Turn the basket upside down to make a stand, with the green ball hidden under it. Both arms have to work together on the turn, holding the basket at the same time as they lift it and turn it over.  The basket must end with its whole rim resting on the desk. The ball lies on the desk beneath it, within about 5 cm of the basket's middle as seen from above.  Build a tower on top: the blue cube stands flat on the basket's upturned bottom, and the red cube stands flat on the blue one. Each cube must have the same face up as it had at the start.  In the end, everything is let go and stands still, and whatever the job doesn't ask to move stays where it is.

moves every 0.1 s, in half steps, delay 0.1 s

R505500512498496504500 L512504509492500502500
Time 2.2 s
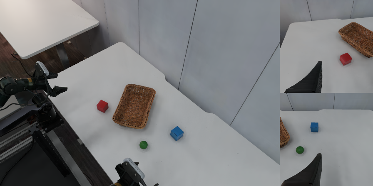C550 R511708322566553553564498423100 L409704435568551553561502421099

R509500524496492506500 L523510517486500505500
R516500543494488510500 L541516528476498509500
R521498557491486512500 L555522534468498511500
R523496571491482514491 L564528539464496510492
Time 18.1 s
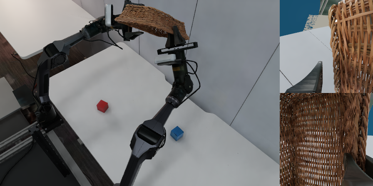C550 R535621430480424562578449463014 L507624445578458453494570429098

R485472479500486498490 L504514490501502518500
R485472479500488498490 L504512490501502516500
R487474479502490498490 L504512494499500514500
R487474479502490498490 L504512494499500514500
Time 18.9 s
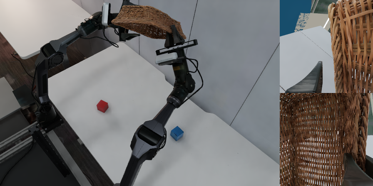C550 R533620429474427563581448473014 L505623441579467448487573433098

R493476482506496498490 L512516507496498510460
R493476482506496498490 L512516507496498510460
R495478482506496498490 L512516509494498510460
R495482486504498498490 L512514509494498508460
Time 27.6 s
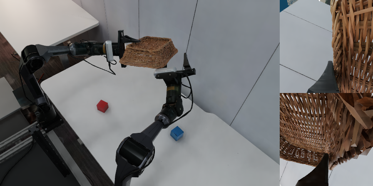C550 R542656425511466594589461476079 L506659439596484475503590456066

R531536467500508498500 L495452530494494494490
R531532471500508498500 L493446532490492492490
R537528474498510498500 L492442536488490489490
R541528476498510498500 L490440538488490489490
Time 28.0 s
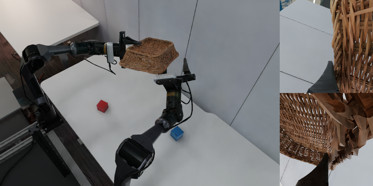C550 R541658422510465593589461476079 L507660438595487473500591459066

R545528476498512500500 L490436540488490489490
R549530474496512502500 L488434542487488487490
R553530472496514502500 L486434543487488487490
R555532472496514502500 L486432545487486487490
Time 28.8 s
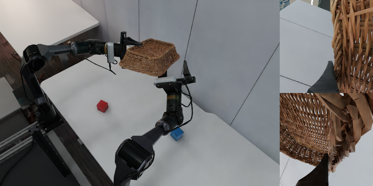C550 R542658420509463592588460475079 L507660437595489470498591460066

R555530480494514504500 L484430551487484485490
R555530480494514504500 L484432551487484485490
R555530480494514504500 L484430551487484485490
R555530480494514504500 L484430551487484485490
R555530480494514504500 L484430551487484485490
R555530480494514504500 L484430551487484485490
R555530480494514504500 L484430551487484485490
R557530481494514504500 L484432551487484485490
R557530481494514504500 L484432553487484485490
R555530480494514504500 L484432551487484485490
R500500500500500500500 L500500500500500500490
hold
R506504498 L500494504
R506502496 L500492508
R504500496 L500490508
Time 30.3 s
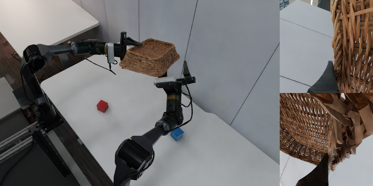C550 R542659420510464593588460475079 L507660437595489470498592461066

R504498496 L500490508
R504500496 L500490508
R502500496504500498510 L500490506
R498502498504500498510 L500492506
R490504500508500498516 L500492506
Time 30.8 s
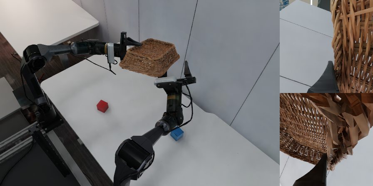C550 R543659420511463592588461474088 L507660437595489470498592461066

R482506503508498496511 L500490504
R476510507508496494505 L500492504
R468514511506494494500 L500492504
R469514513504492494500 L500492504
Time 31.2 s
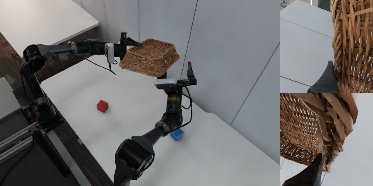C550 R543658418514458590587461469098 L507660437595489470498592460066

R471514515502492496500 L500492504
R471514515498492498500 L500492502
R473516517498492498500 L500492500
R473516517498492498500 L500494500
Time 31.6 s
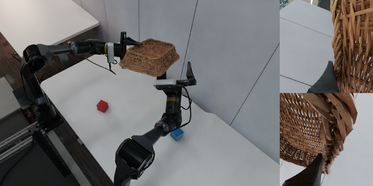C550 R543658418513457589587462468098 L507660437595489471498592460066

R473516515496492498500 L500494500
R477516513496492498500 L500494498
R481518513494494498500 L498492492
R487518513494496498500 L497488484500506496490
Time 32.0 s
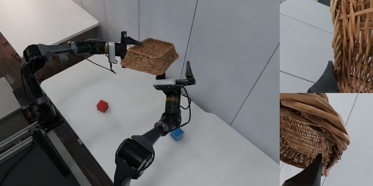C550 R541657418512455589587461469098 L508662440596491474498591460066

R491520512494496500500 L497488484500506496490
R496516508 L497488486500506496490
R498510504 L497488488
R500504502 L496490490
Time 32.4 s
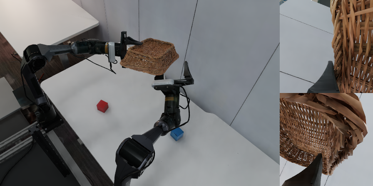C550 R540659419510457590587460471098 L507661439596490473498591460066

L498492492
L498496494
L498496496
L498496498
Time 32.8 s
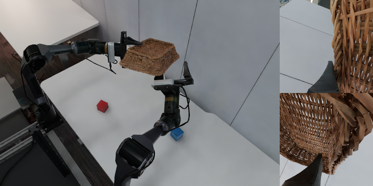C550 R540659419510457590587460472098 L507661438595490472498592460066

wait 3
R504518502498502502500 L500496500
R506534504496500504500 L500494500
R508554506494500506500 L500486500
R510564506494500508500 L500482500
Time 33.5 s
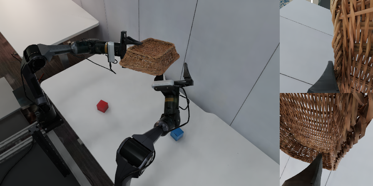C550 R540664421510460591589462473098 L507660438595489471498591459066

R518570499494504510500 L500480500
R528574491496506510500 L500480502
R525548489498506506500 L500488504
R541524470502512502500 L502498506
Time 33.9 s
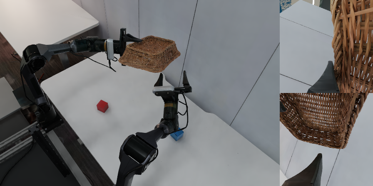C550 R542677421513467593591466475098 L507655437595488470499591459066

R558506453504518500500 L502506506
R564500449504518498500 L504508508502496504490
R569494443504520498500 L504508508502496504490
R569488439504520498500 L504508508
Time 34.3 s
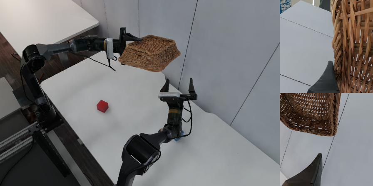C550 R551681415522468592589467468098 L507655437595488470498591459066

R557486444504518496500 L502506506
R560486449502520500500 L494520498504496502490
R566490451498522504500 L484536491506496502490
R560492459496520506500 L484540489506496502490
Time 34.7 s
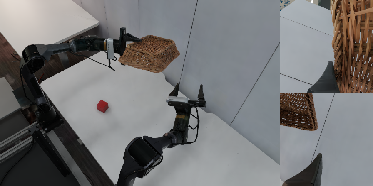C550 R561681408531469590585467460098 L506657437595491472498592461066

R562496463492522510500 L483554483508496504490
R563498469489522514500 L481566477510496504490
R557494473489522514500 L481564477510496504490
R549490478489520514500 L485568473512496505490
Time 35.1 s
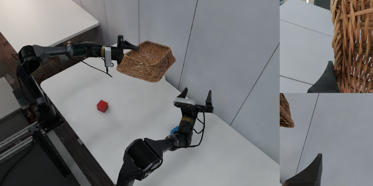C550 R570685404543480588583470453098 L503667434596495473495594466066

R539484484489520514500 L489572471512494507490
R533482485487520515500 L491578468514494507490
R525480487492516510500 L495560476510496504490
R512480495491514512492 L497560474512496507490
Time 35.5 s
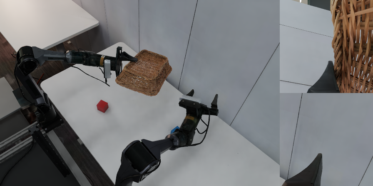C550 R576686402553493585581473447098 L501679429597501475492596473066

R504480498489514514492 L497564470514496507490
R502480500487514515495 L498578464516494509490
R502476498492512510500 L497562474512496507490
R496478498489510512495 L501564474512496509490
